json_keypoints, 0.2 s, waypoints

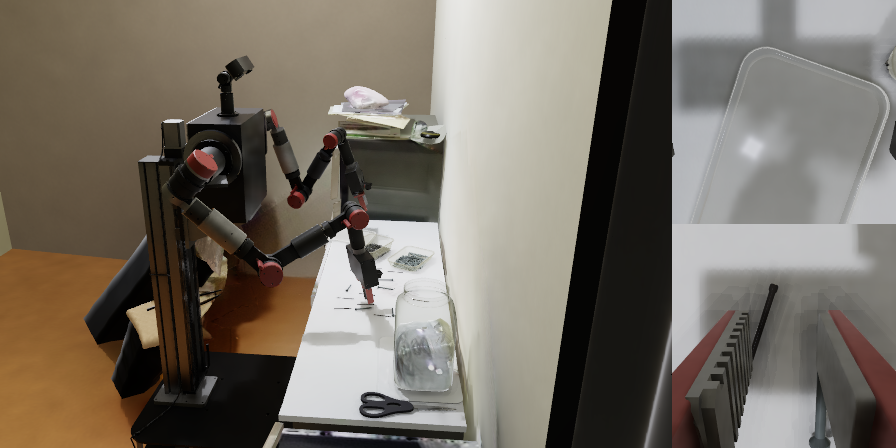R 450 -159 32, 19 9 -98, 38 -92 -1, 21. L 401 412 139, 33 1 -94, 2 -100 0, 70. Camera 517 -1775 859, -10 93 -34, 99 10 0
{"right": {"points": [427.1, -169.5, 149.3, 441.8, -140.2, 32.1, 457.4, -177.9, 31.7]}, "left": {"points": [361.4, 410.9, 252.2, 402.2, 367.1, 138.9, 400.7, 457.1, 139.3]}}

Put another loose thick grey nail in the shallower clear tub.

{"right": {"points": [418.3, -188.7, 150.3, 430.0, -162.3, 32.2, 444.4, -198.9, 32.0]}, "left": {"points": [361.5, 410.9, 252.2, 402.3, 367.0, 138.9, 400.8, 457.0, 139.2]}}
